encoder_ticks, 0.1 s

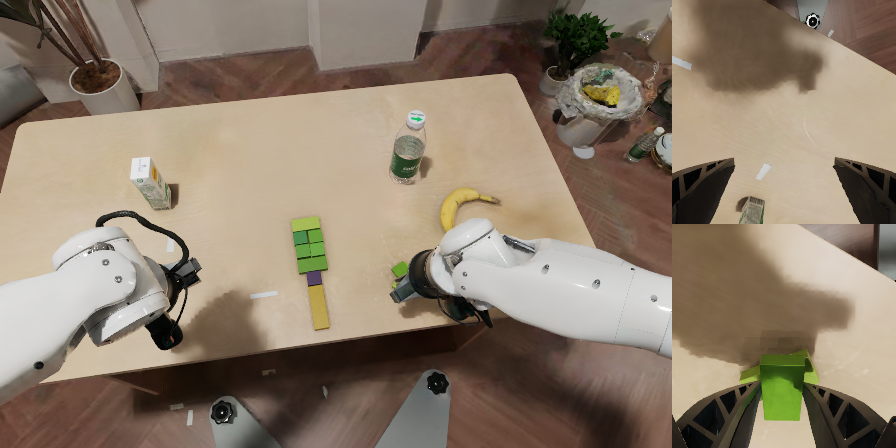R joints -16 -38 -14 -99 -75 -39 28, 451 -156 34, 30 16 -94, -45 89 0, 26. L joints 3 -28 14 -113 29 -4 -72, 428 255 132, 30 17 -94, -48 88 0, 70. Camera 175 13 772, 47 -6 -88, -11 -99 1
1865,1612,1883,926,1198,1602,2372,26,2078,1724,2209,768,2381,2001,1225,70

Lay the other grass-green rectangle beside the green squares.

1872,1558,1914,949,1308,1610,2477,16,2078,1724,2209,768,2381,2001,1225,70
